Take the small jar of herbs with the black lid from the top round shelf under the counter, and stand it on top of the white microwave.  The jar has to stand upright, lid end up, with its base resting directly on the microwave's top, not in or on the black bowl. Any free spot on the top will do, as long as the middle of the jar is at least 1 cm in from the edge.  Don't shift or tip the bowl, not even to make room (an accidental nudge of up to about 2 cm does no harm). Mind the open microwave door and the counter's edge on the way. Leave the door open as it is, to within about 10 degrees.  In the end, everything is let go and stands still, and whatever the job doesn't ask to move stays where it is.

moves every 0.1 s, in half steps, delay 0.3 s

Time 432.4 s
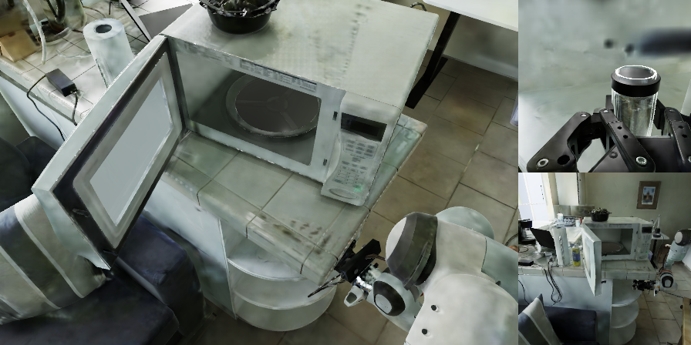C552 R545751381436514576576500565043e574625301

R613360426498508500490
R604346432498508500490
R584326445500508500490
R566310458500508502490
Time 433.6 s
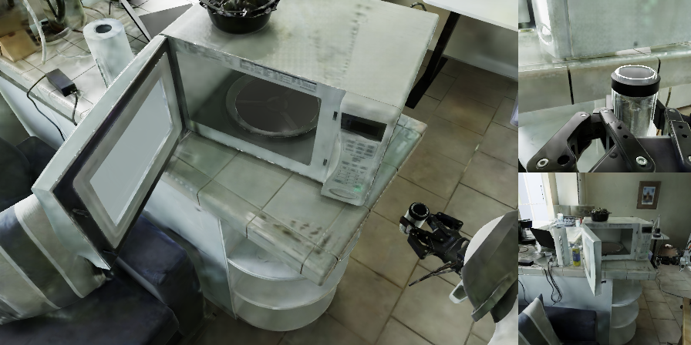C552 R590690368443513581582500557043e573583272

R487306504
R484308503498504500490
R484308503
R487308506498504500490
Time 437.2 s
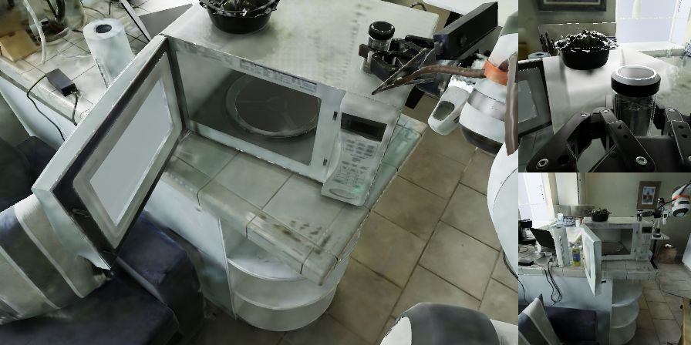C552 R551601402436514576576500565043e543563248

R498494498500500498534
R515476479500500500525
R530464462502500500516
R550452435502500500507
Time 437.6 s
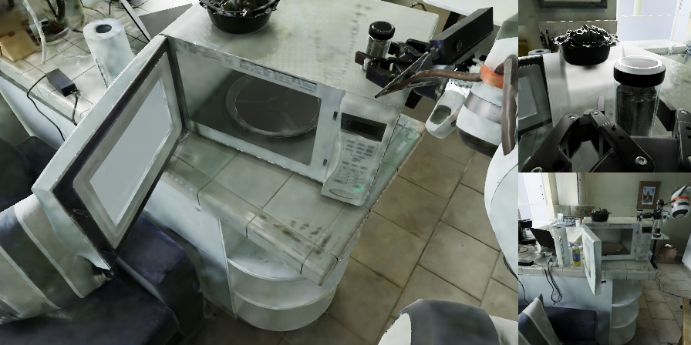C552 R550603402436514575576501565064e543563248

R560444411
R560442401
R556444399
R530456424
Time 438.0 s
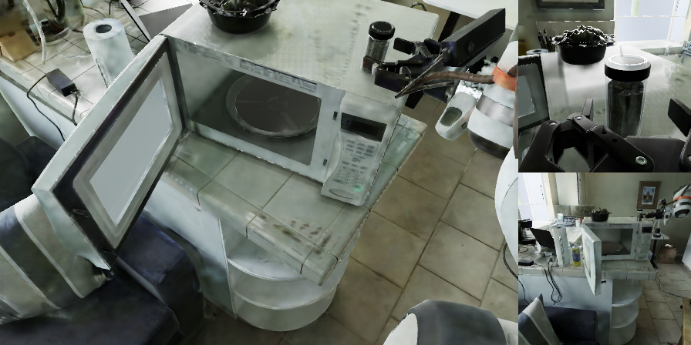C552 R556602399437514576577500564085e543563247

R507468448494496503500
R492478467494496503500
R488482478494496503500
R490482479494496503500
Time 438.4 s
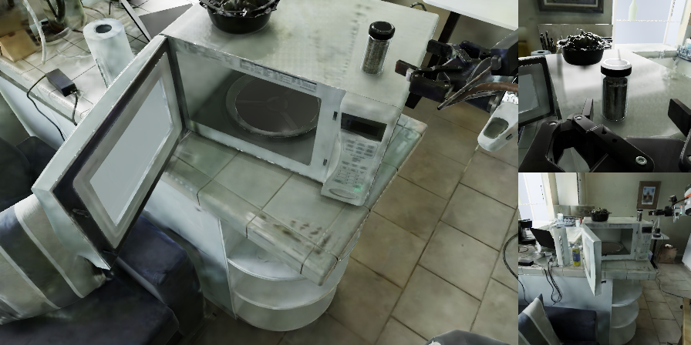C552 R565597389437513577577498564085e543562241

R490482479494496503500
R493482483
R498484486
R501492492
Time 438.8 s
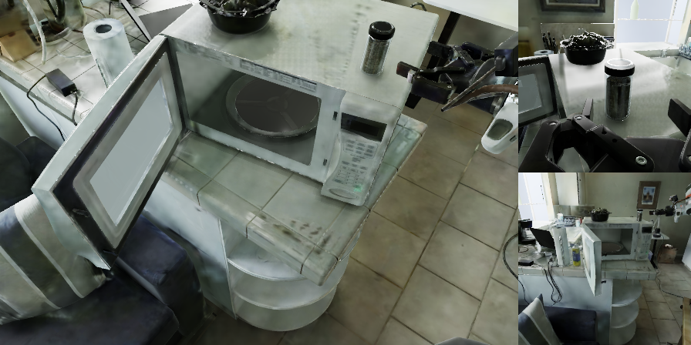C552 R565596387436514576576499565085e543562239

hold
hold
R498504502
R499502504
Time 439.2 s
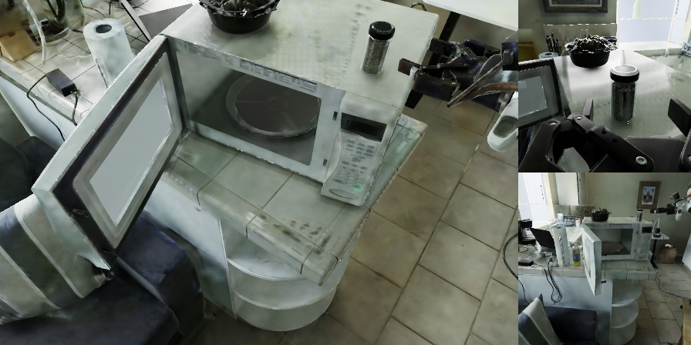C552 R564594385435515575576500565085e542562238

hold
hold
hold
R503500504
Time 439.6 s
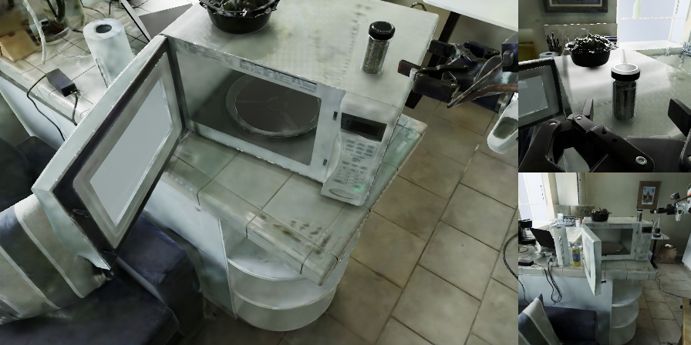C552 R564594385435515575576501565085e542562237

R503500504
hold
hold
hold
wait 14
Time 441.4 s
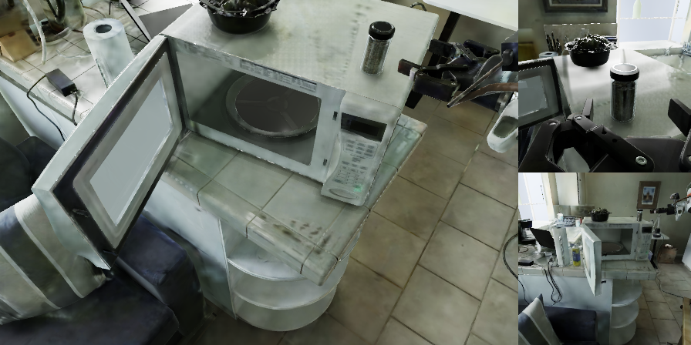C552 R564594386435515575576501565085e542562238

done
